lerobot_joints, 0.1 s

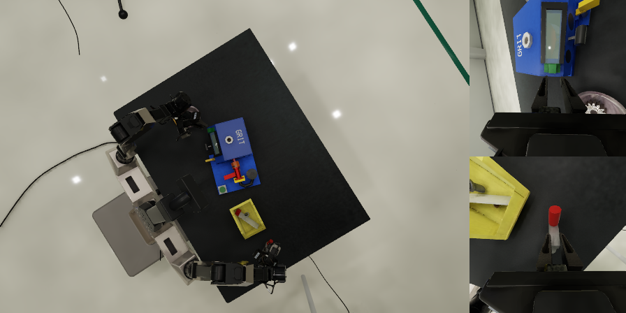R joints -39 86 -56 21 38 -55, 313 -431 61, 33 21 -92, 47 -88 -4, 18. L joints 4 80 -50 2 -47 108, 363 236 123, 40 -65 -65, -73 20 -65, 29. Camera 382 -31 1459, 3 5 -100, 85 -52 0
{"right_j1.pos": -39.1, "right_j2.pos": 86.0, "right_j3.pos": -56.0, "right_j4.pos": 21.4, "right_j5.pos": 38.0, "right_j6.pos": -54.7, "right_grip.pos": 18, "left_j1.pos": 4.4, "left_j2.pos": 80.2, "left_j3.pos": -49.5, "left_j4.pos": 2.0, "left_j5.pos": -47.0, "left_j6.pos": 107.8, "left_grip.pos": 28}

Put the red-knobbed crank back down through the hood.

{"right_j1.pos": -36.4, "right_j2.pos": 79.9, "right_j3.pos": -56.9, "right_j4.pos": 23.2, "right_j5.pos": 42.5, "right_j6.pos": -52.4, "right_grip.pos": 0, "left_j1.pos": 4.4, "left_j2.pos": 80.2, "left_j3.pos": -49.5, "left_j4.pos": 2.0, "left_j5.pos": -47.0, "left_j6.pos": 107.8, "left_grip.pos": 29}
